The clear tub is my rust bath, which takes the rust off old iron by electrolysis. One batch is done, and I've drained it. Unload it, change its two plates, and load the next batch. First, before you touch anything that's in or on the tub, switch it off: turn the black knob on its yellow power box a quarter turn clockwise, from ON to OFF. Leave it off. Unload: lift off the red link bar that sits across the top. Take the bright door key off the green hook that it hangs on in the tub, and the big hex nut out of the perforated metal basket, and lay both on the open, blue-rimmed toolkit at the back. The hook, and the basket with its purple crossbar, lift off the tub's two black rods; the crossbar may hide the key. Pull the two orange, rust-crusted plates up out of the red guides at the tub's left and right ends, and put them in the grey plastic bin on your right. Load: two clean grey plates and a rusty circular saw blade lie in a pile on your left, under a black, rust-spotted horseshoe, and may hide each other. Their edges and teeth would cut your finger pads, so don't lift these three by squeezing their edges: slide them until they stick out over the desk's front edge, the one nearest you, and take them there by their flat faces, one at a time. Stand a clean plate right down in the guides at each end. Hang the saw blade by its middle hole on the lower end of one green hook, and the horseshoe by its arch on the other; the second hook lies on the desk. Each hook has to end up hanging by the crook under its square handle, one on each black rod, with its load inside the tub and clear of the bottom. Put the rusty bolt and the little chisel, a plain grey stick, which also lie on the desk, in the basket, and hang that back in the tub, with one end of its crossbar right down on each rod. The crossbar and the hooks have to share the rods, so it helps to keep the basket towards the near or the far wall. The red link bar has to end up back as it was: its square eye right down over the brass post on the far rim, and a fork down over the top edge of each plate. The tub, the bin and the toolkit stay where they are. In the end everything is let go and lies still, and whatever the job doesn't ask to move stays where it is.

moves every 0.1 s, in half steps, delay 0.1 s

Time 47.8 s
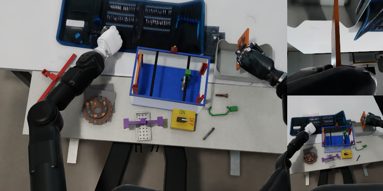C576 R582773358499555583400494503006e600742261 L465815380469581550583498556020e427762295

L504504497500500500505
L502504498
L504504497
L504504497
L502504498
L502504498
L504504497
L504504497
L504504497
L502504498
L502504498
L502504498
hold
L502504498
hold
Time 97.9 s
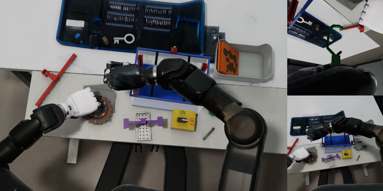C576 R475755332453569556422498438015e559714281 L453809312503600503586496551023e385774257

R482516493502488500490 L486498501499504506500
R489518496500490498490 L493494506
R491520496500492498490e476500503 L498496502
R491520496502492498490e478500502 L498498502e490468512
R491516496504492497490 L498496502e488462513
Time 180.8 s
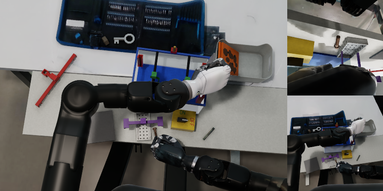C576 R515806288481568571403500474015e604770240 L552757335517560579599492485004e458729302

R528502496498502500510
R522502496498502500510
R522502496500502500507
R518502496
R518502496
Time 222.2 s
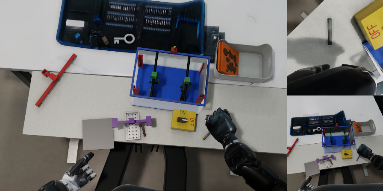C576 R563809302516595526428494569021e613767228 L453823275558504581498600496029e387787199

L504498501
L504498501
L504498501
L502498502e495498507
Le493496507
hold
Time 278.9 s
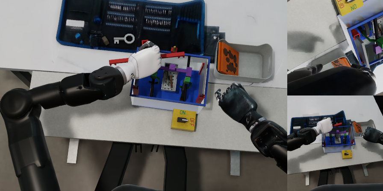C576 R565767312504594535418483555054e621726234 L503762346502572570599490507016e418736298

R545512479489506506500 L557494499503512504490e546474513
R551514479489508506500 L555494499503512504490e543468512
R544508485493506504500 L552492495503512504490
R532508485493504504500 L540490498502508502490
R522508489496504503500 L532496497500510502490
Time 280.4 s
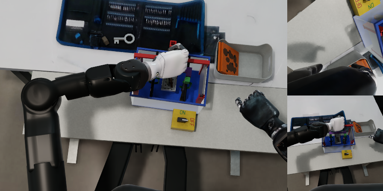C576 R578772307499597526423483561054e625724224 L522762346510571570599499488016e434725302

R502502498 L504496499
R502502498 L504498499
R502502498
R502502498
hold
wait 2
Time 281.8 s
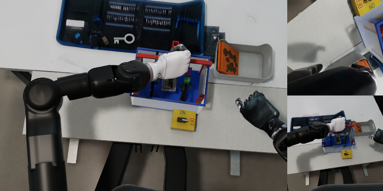C576 R579772306499597526423483561054e625724224 L524763346512570571599496487016e435726302

L498522500
L500516500
L500518498
L500520498
L500518498
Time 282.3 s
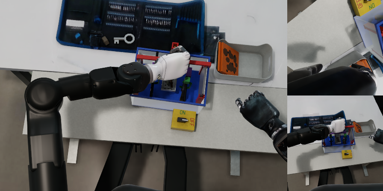C576 R579772306499597526423483561054e625724224 L524767346512570571599497487016e436726302

L499520496
L500520498
L500518498
L500512498
L500506498
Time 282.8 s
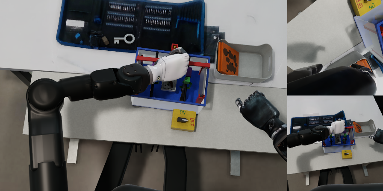C576 R579772306499597526423483561054e625724224 L524770346511570571599497487016e436728302

L500506498
L500506498
L500504498
L500504498
L500504498
L500504498
L500504498
L500504498
L500504498
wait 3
L500504500498500500490
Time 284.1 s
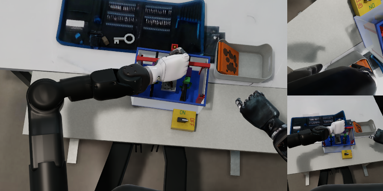C576 R579772306499597526423483561054e625724224 L524770346512570571599497487016e436728302

L500508500496500501490
L500506502
hold
L500500500498500498523
L500500500498500498523
L498498500498500500514
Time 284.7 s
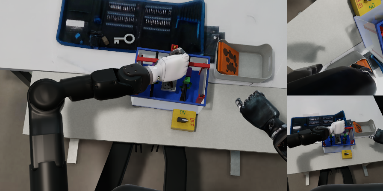C576 R579772306499597526423483561054e625724224 L524771346511571570599497487022e436729302

L498498502500500500505
L499496504
L499496504
L498496502
L498496502
L499496504
L499496504
L499496504
L499496504
L498496502
L498496502
L499496504
L499496504
L499496504
L499496504
L498496502
L498496502
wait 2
L500474502
L500450502
L484442499499496496507
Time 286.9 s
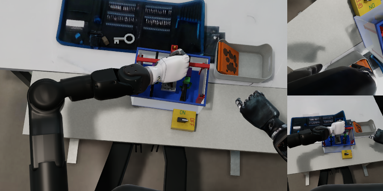C576 R579772306499597526423483561054e625724224 L524771345512572568599497486029e435728302

L465446497496490493507
L441476492491480487508
L428498488489474484506
L443512489489482488505
L440516488488484490507
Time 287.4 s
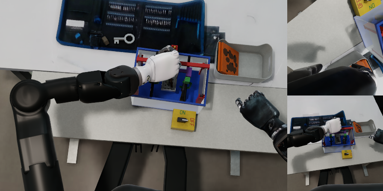C576 R579772306499597526423483561054e625724224 L515762342511575566599487498035e426725300

L432514485487480488506
L423514483487480488500
L419518484487480488506
L419516484488482490506
L419518482488484490505e427538464
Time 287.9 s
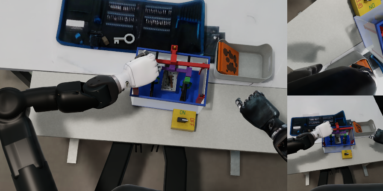C576 R579772306499597526423483561054e625724224 L500765338511580560596477513040e412729296

L443512489493488493500e450538474
L443516489491488494506
L433516483489488494505
L422514479490486492500
L443508491495490495500e454526465
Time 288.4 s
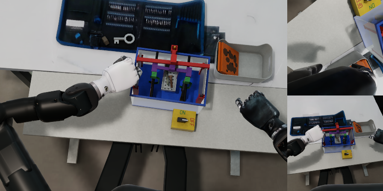C576 R579772306499597526422483561054e625724224 L485767334511583554593472525043e399734288

L444512487493492495506e455528462
L435516481489490494506
L418518478487486495505
L443508489493490497500
L445508489495492497506e461506457
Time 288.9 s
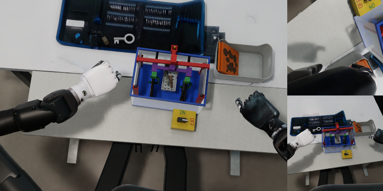C576 R579772306499597526422483561055e625724224 L471769330511586549589469534045e387737278

L437508482491492496506e454504446
L421516475487490497505
L442512485493492497500
L444510485494494499507
L436508478489494498507
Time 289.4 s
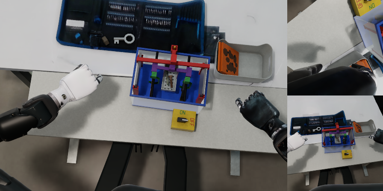C576 R579772306499597526422483561055e625724224 L458770326512589545585468541049e377735267

L420508478487492498505
L442504487492494502500
L443506489493494504500
L446504485490496502500
L441504483489496504500
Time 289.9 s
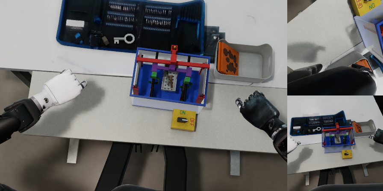C576 R579772306499597526422483561055e625724224 L445771321513592537584470545052e372729257

L449502488491496504500
L462500494494496501500
L470502494495498503500
L474504493493500506500
L478504494493498504500
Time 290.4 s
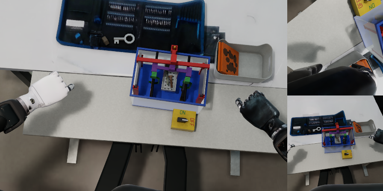C576 R579772306499597526422483561055e625724224 L436772319511594531584475548052e369724250

L481502496495498503500
L481502496495500505500
L481502496495500505500
L481502496495498503500
L485500499
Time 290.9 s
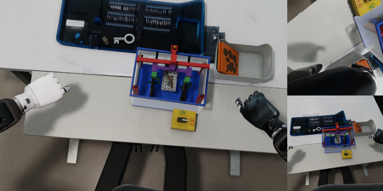C576 R579772306499597526422483561055e625724224 L432773317509596526585479548052e369722249

L492500500
L496500499
L496500499
L496500501
hold
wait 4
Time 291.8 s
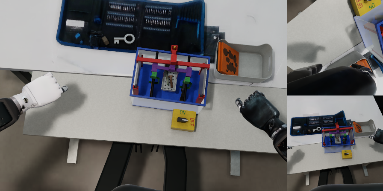C576 R579772306499597526422483561055e625724224 L431773317508596525585480549052e369722248

hold
hold
hold
hold
hold
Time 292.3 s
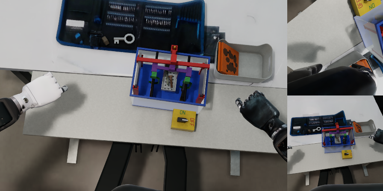C576 R579772306499597526422483561055e625724224 L431773317508596525585480549052e369722248

hold
hold
hold
hold
hold
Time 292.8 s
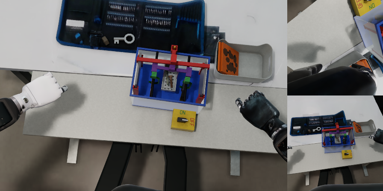C576 R579772306499597526422483561055e625724224 L431773317508596525585480549052e369722248

done
